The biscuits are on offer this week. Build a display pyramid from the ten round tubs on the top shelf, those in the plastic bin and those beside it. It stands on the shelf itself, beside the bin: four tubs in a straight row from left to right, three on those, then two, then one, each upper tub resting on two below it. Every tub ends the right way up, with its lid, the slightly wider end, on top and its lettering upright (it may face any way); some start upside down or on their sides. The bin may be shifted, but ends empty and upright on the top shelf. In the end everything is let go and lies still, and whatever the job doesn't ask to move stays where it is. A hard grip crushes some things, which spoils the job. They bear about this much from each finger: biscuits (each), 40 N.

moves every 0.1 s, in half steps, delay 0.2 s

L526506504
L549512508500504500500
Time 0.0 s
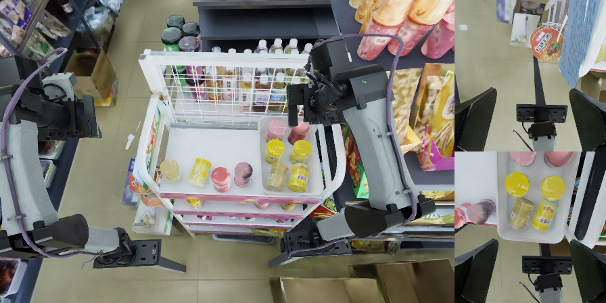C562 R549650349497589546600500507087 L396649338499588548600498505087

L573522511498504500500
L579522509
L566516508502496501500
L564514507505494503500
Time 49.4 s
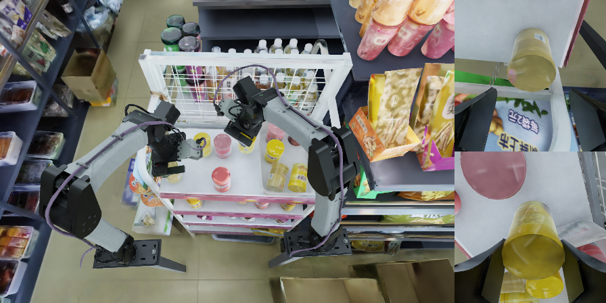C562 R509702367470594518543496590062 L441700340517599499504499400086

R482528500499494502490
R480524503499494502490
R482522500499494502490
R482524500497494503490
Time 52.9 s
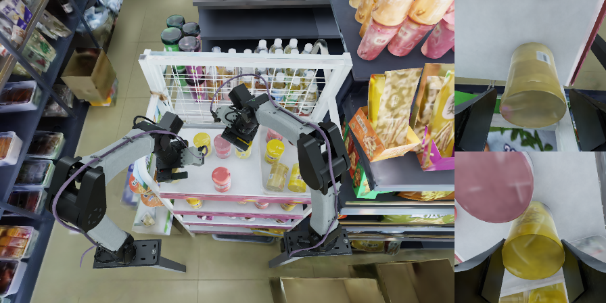C562 R507711367470595513541500591062 L441714341517599499505498400086

hold
R500498500500500500526 L501502498500502500493
R500498502500500500526 L500502500500502500493
R500498502500500500519 L500502500500500500486
L500500500500500500486
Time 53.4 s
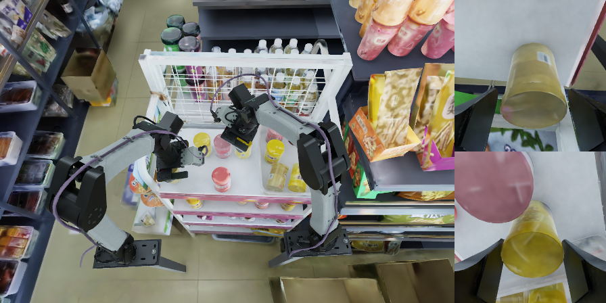C562 R507711367470595513541500591077 L441714341517599499505498400082

R503504497 L500500500500500500486
R503504497 L500500498500500500486
R503504497 L500500498500500500486
R503504497 L500500500500500500486
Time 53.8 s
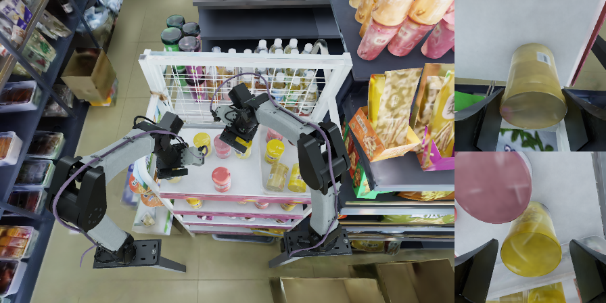C562 R506710368470594514541500591087 L441714341517599499505498400064

R503504497 L500500498500502500486
R503504497 L500500500500500500493
R503504497 L500500500500500500493
R505476495502502500500 L500500500500500500493
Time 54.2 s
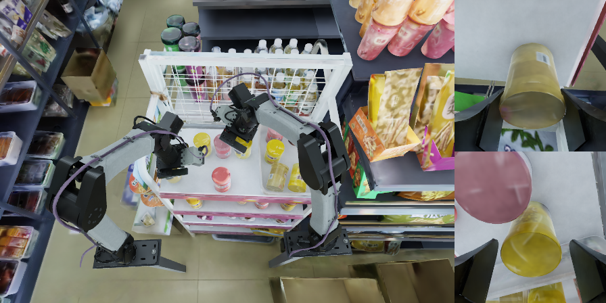C562 R506710368470594514541500591087 L441714341517599499505498400062

R505448495505504503500
R507418494513514509500
R507390496522522515500
R508394498522522515500
R519408502525530517500 L500488500
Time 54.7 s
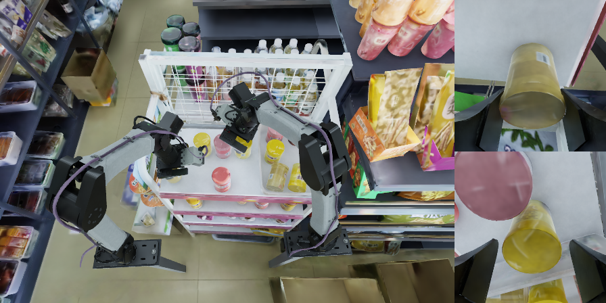C562 R506707367469594516542499591087 L441714341517599499505498400062

R527432508523536517500 L502476500
R542450519525542519494 L503458503
R548446536532546521494 L506440509500500502490
R557450546537550524500 L512426524503496503490
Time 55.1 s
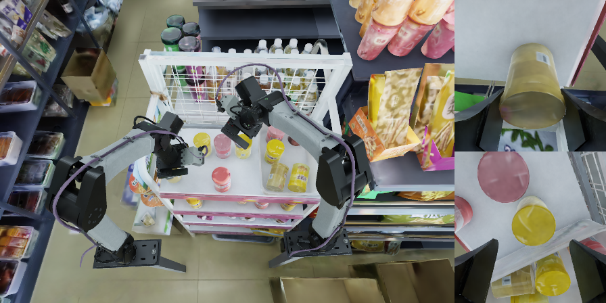C562 R508695365463589527551495586086 L441714341517599499505498400062

R558454552537554524500 L516422531502494508490
R556462550537554524500 L512434540499488511490
R554464551537556526500 L505446546497484513490
R554466551537556524500 L496464552495480512490
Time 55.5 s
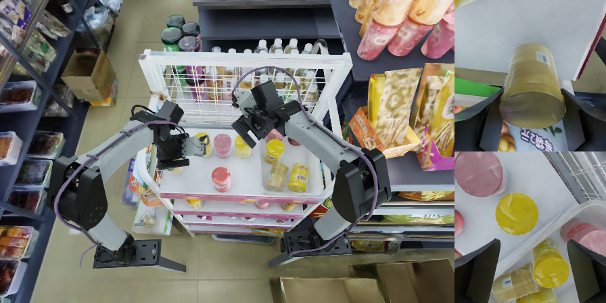C562 R516692367464582543568492573082 L444704347519598503506502400062

R556464550537558524500 L488474559494478510490
R555466555535560524500 L488492561494478508490
R559470555533562525500 L488508561495476503490
R562476559530560523500 L495524548495478503490
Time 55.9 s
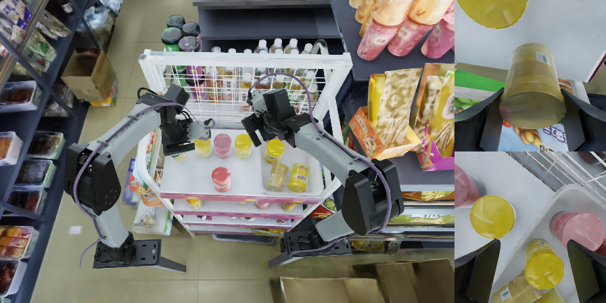C562 R523694370469575559583491555082 L446701358517598503512501401062

R559478557530556519500 L503528536494482501490
R550476552527548518500 L510522531498486499490
R543476547524542515500 L513516526501488498490
R538480544522536513500 L514510523505490497490
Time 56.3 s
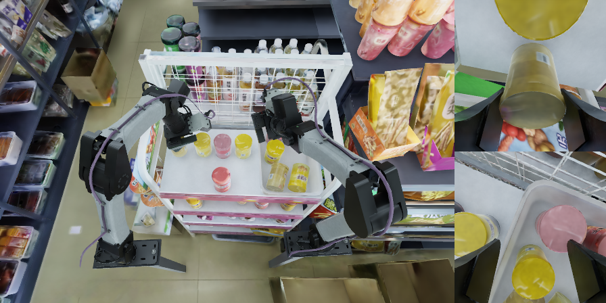C562 R531696375480569569594494534082 L446707365516599500520497402062

R536486538519532510500 L515506521507492496490
R533494535516528508500 L515508519505494497490
R532500529512526507500 L514510513503494497490
R529502528512524505500 L513514509
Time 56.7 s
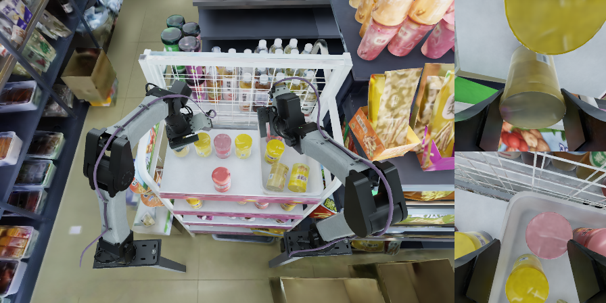C562 R535695379486565575598497522082 L447710367516599501523497403062

R529502528512524505500 L514516507
R529502528512524505500 L514516505
R529500524510522506500 L513514501
R524496521509518504500 L511510501
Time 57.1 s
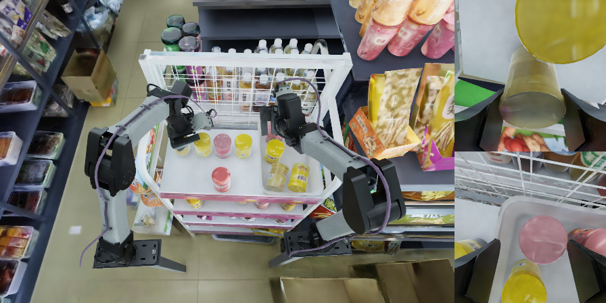C562 R537697381489564576599498516082 L447711368517599502524498403062

R521494518511516503500 L511504501
R518492516511514501500 L509504502
R518492516511514501500 L508502500
R518492514509512502500 L508504500
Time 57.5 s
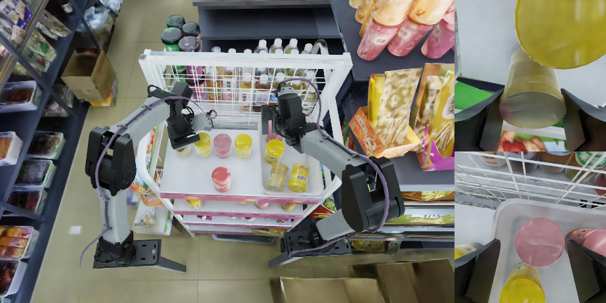C562 R538698382491563577599499513082 L447713368517599502524498403061

R515494513507510502500 L508502500
R510496508506508501500 L506502501
R503496505 L506498501
L506496501
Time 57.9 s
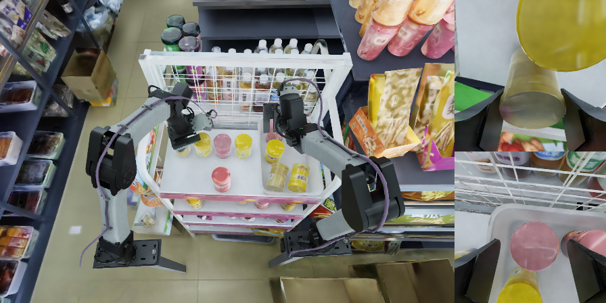C562 R540697384494561579600499508082 L448713368517599502526497403061

L505496503
R496500499 L503496503
R496500499 L501496504
L501496504
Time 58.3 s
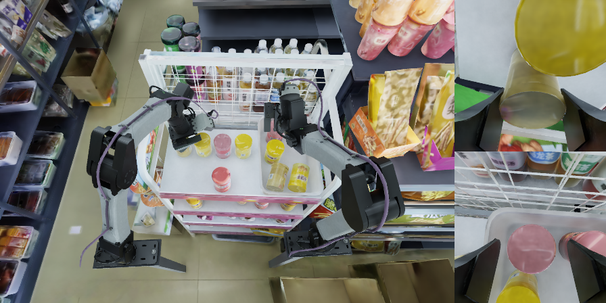C562 R541697384496559580600499506082 L448714368517599502526497403061

L501496504
L499496504
L501496504
R497512505502498501500 L501496504
R493524512509498504500 L500496502
R494544510507498502500
R494554508507498502500
R497546503502498501500
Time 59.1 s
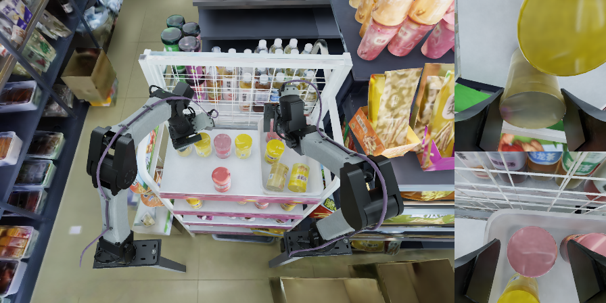C562 R540699385495558581600499506082 L449713369517598502526498403061

R498538499500498500500
R498518499
R496506501
hold
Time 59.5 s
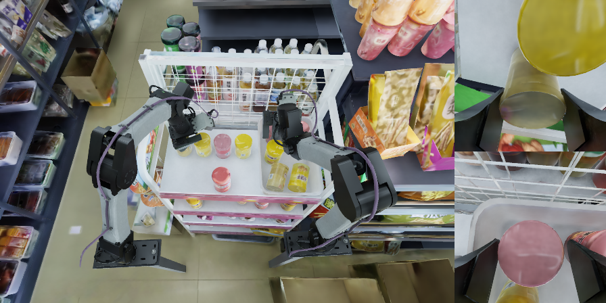C562 R541708384496560580600499506082 L449713369517598502526498403061

hold
hold
hold
R500502498500500500493 L500500500500500500526
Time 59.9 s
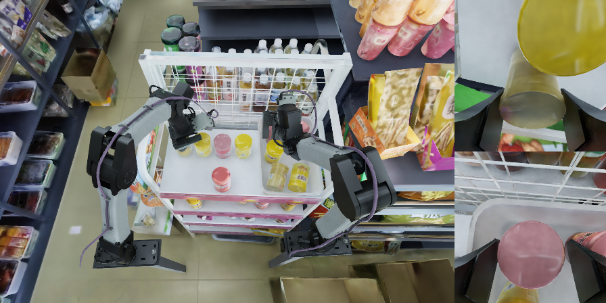C562 R541708384496559581600499506082 L449713369517598502526498403061

R500504498498500500493 L498500500500500500526
R500504498498500500486 L498500500500500500519
R500502498498500500486
R500502498500500500486
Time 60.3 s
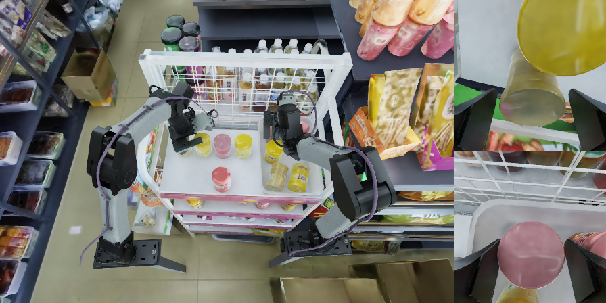C562 R541708385496559581600499506073 L449713369517598502526498403086

R500502498500500500486
R500502498500500500493
R500502498498500500493
R498472492502498501493 L500476498502496500500
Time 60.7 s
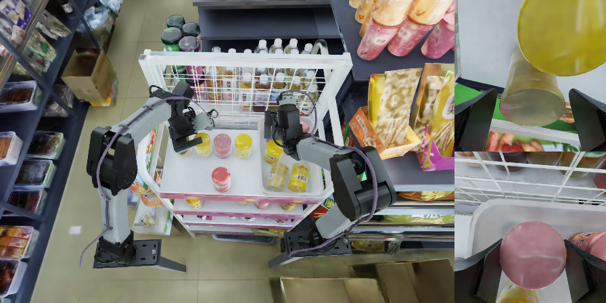C562 R541708385496559581600499506068 L449713369517598502526498403086

R499442488504496501490 L499452496506492499500
R494398483514490505490 L498420492511484495500
R486356483525484508490 L496392483517474494500
R461332491531476509490 L494370477522468490500
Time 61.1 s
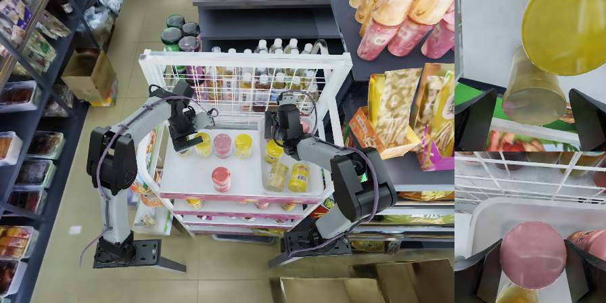C562 R541707384496559580600499506068 L449712369518598504527499404086

R439334494531470509490 L493366473526462489500
R418366500522470505490 L490392469521464493500
R409392498517472502490 L486420466514466497500
R409412498513476501490 L484442467508468500500
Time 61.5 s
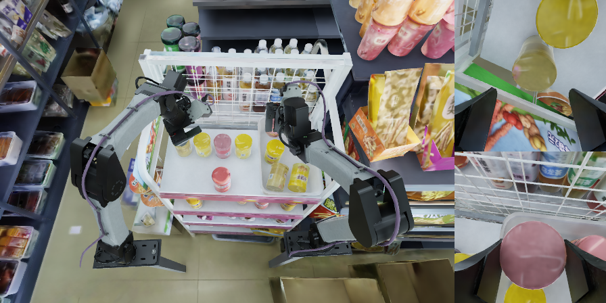C562 R536688383487548587599503514068 L450694369524595519540508409086

R435432497510484500490 L482464469504474501500
R436448501508488498490 L480460470506474501500
R431462503505490497490 L478450468508474500500
R415464505505490497490 L478440468512470497500
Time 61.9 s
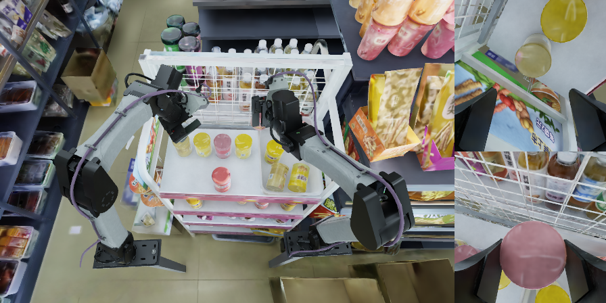C562 R522677382475543587597504526068 L450685366525593527552511415086

R435462506506494499490 L479448472510476500500
R438462507506494501490 L476450471510474498500
R435466506506494501490 L471454468508474498500
R418470502504492499490 L467448465507472496500
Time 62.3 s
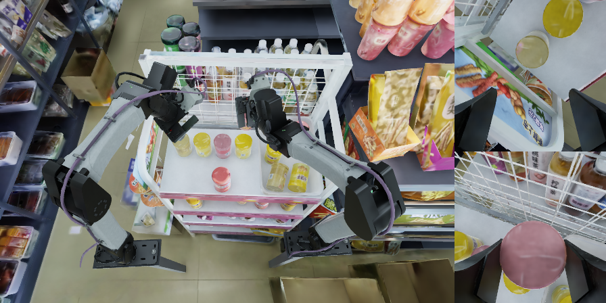C562 R510677382469543585594502533068 L449678363525591534561512422086

R432472500504494501490 L470456468508476498500
R434472500502494500490 L460458464508474498500
R434472500502494500490 L454460462507472496500
R417470498500490500490 L444460456507470496500
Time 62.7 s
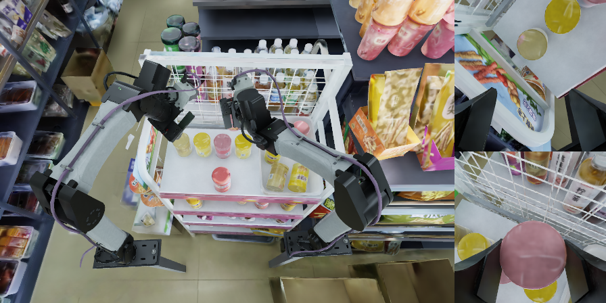C562 R498677381465544582592501539068 L448671360525589539568512428086

R433474494500492500490 L446466466505472497500
R434476492497492497490 L444466464505472497500
R432476490495490495490 L441470463503470495500
R415474490493488496490 L434470459502468493500
